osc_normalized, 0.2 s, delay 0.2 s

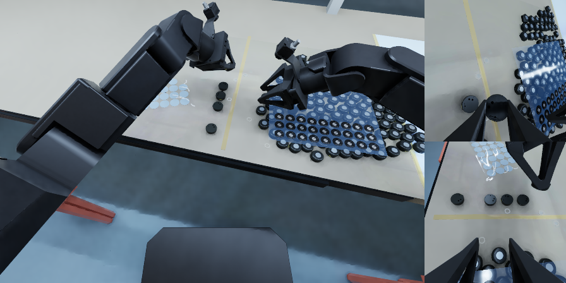R 545 -104 83, 25 72 -65, 96 -26 7, 38. L 646 -20 85, 30 -65 -70, -43 -74 51, 25. Base. Camera 217 24 422, 50 0 -87, 0 -100 0

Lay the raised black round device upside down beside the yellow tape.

[0.017, -0.023, -0.072, -0.217, 0.068, 0.036, 0.21, 0.076, 0.000, -0.064, 0.206, -0.115, 0.004, 0.73, 0.000, 0.000, 0.000]
